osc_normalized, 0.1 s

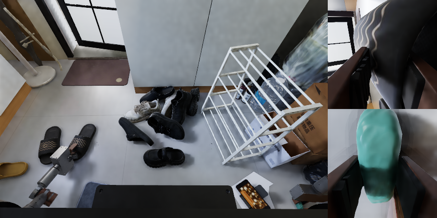R 251 -706 22, -22 2 -98, -7 -100 0, 27. L 527 548 63, 92 -16 -36, -36 7 -93, 22. Base. Camera 153 -1 970, 59 1 -81, 0 -100 0

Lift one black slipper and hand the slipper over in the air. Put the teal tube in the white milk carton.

[0.007, -0.003, 0.070, 0.000, 0.000, 0.000, 1.00, -0.018, 0.003, 0.066, -0.015, -0.066, 0.001, 1.00, 0.000, 0.000, 0.000]
